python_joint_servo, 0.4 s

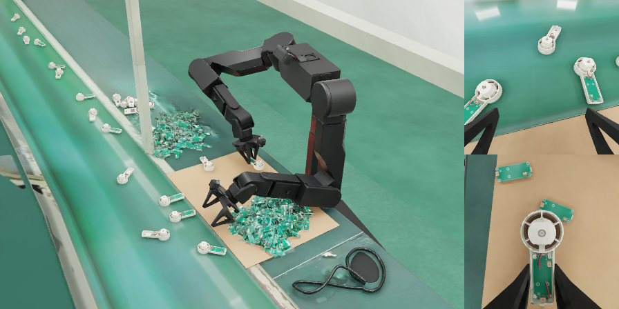R joints -64 34 110 -124 -49 12 56, 188 -49 50, -13 31 -94, 93 36 -1, 26. L joints 2 -5 1 108 6 0 -57, 449 226 66, 80 -2 -60, -2 -100 1, 99. Camera 823 1487 1213, -28 -78 -56, -94 34 0
right.servo_j([-1.115, 0.595, 1.921, -2.165, -0.856, 0.206, 0.979])
right.gripper.move(0.026)
left.servo_j([0.044, -0.086, 0.012, 1.881, 0.102, -0.002, -0.994])
left.gripper.move(0.099)

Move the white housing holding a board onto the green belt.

right.servo_j([-1.120, 0.594, 1.920, -2.180, -0.852, 0.205, 0.984])
right.gripper.move(0.020)
